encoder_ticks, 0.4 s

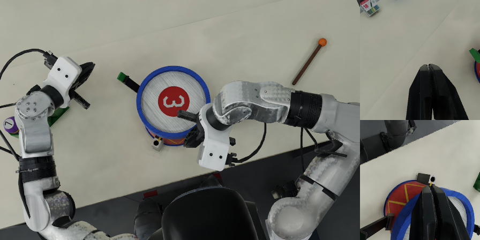R joints -96 -69 75 -24 29 -12 62, 200 -16 176, -16 54 -83, 37 81 46, 0. L joints -57 54 -25 28 -34 19 -52, 416 149 153, 57 -68 -46, -81 -58 -14, 0. Camera 86 30 932, 21 -5 -98, -24 -97 0
960,1263,2904,1778,2377,1917,2752,0,1400,2662,1758,2365,1663,2262,1456,0

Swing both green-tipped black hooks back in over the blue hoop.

1084,1069,2867,1734,2502,1919,2761,0,1282,2604,1671,2448,1690,2374,1372,0
